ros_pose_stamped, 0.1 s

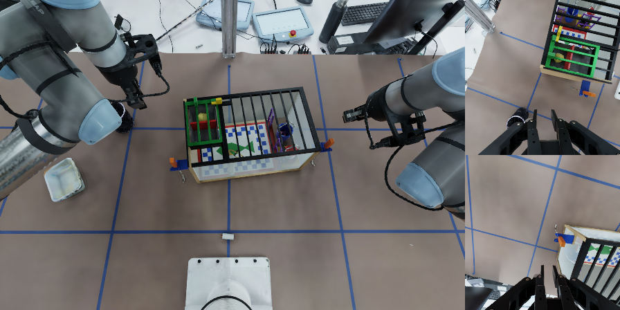R 503 -360 254, 29 4 -95, -25 97 -4, 22. L 550 240 273, 4 1 -100, -94 -34 -4, 34. Camera 186 -8 796, 35 -2 -94, -1 -100 1
right_pose: {position: {x: 0.5027, y: -0.3599, z: 0.2537}, orientation: {x: -0.127, y: 0.980, z: 0.000, w: 0.150}}
right_gripper: {position: 0.0221}
left_pose: {position: {x: 0.5504, y: 0.2404, z: 0.2732}, orientation: {x: -0.818, y: 0.575, z: -0.012, w: 0.015}}
left_gripper: {position: 0.0344}

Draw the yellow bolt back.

right_pose: {position: {x: 0.5039, y: -0.3415, z: 0.2539}, orientation: {x: -0.054, y: 0.986, z: 0.011, w: 0.157}}
right_gripper: {position: 0.0219}
left_pose: {position: {x: 0.5553, y: 0.1384, z: 0.2694}, orientation: {x: -0.779, y: 0.628, z: -0.005, w: 0.003}}
left_gripper: {position: 0.0340}
